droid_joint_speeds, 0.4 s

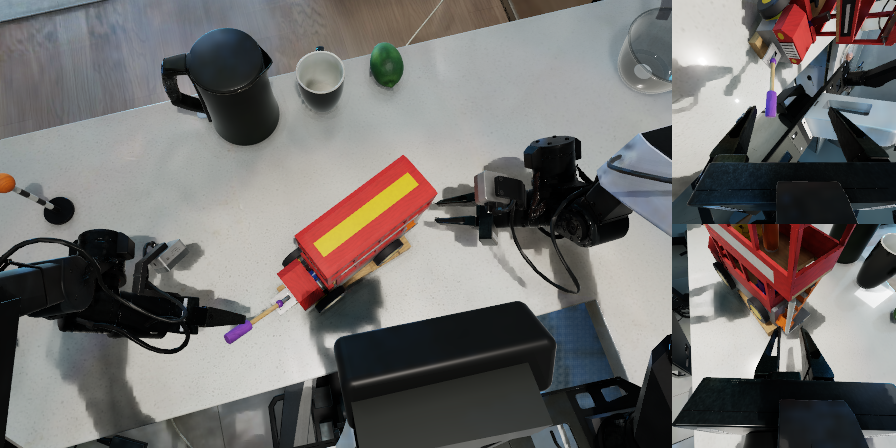R joints 6 119 -37 -44 52 -51, 348 -161 109, 26 83 -49, 96 -29 1, 22. L joints -1 104 -48 29 -46 19, 239 204 153, -15 -73 -66, -19 -64 75, 90. Camera 169 52 816, 26 -5 -96, -18 -98 0

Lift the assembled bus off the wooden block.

[0.00, 0.00, 0.00, 0.00, 0.00, 0.00, 0.78, -0.37, -0.14, -0.02, -0.24, 0.41, 0.09, 0.10]
